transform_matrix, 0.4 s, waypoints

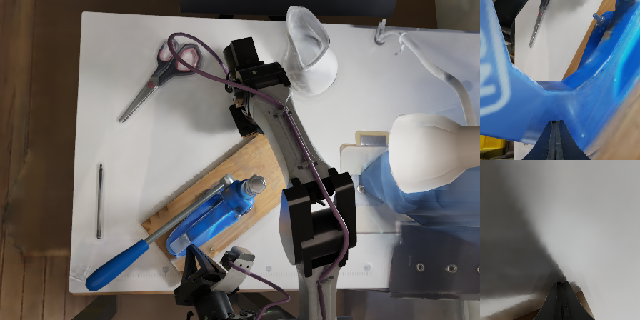R 436 -165 14, -1 -29 -96, 37 -89 26, 0. L 179 -13 96, 83 29 -48, -17 -69 -70, 0. Camera 212 26 1004, 14 -14 -98, -2 -99 14
right matrix: 0.930 0.368 -0.005 0.436 0.351 -0.892 -0.285 -0.165 -0.110 0.263 -0.958 0.014; gripper: 0.000
left matrix: 0.537 -0.171 0.826 0.179 -0.663 -0.691 0.288 -0.013 0.521 -0.703 -0.484 0.096; gripper: 0.000

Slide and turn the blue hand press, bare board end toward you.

right matrix: 0.918 0.386 -0.090 0.409 0.337 -0.879 -0.338 -0.181 -0.209 0.280 -0.937 0.015
left matrix: 0.527 -0.118 0.841 0.194 -0.694 -0.631 0.346 0.019 0.490 -0.767 -0.415 0.096
